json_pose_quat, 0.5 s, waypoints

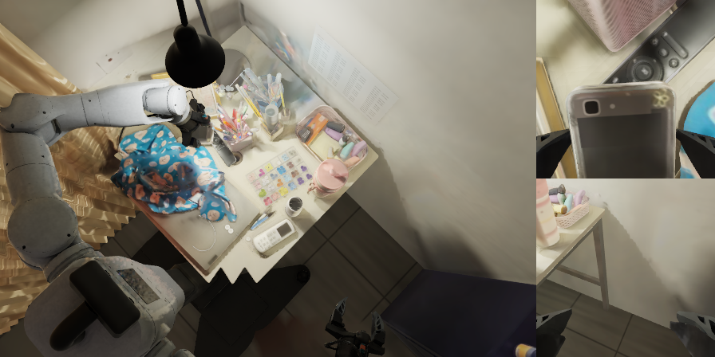R 366 -410 169, 76 30 -57, 39 -92 4, 79. L 404 306 31, 13 -17 -98, -79 -61 0, 78. Camera 304 -122 1172, 13 14 -98, 72 -69 0
{"right": {"position": [0.366, -0.410, 0.169], "rotation": [0.075, -0.868, -0.183, -0.455], "gripper": 0.079}, "left": {"position": [0.404, 0.306, 0.031], "rotation": [0.047, 0.892, -0.439, 0.095], "gripper": 0.078}}

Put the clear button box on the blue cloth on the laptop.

{"left": {"position": [0.384, 0.290, 0.071], "rotation": [0.047, 0.892, -0.438, 0.095], "gripper": 0.079}}
